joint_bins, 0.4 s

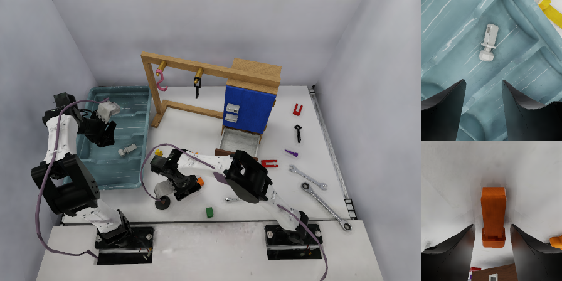R joints 66 134 107 -66 3 -52, 199 59 18, 2 -8 -100, 88 48 -2, 46. L joints 22 93 80 -58 30 59, 339 384 161, 44 -36 -82, -66 -75 -2, 48. Camera -167 10 942, 53 -2 -85, -2 -100 1

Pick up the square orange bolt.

128 128 127 129 128 129 7 128 128 128 128 128 128 135
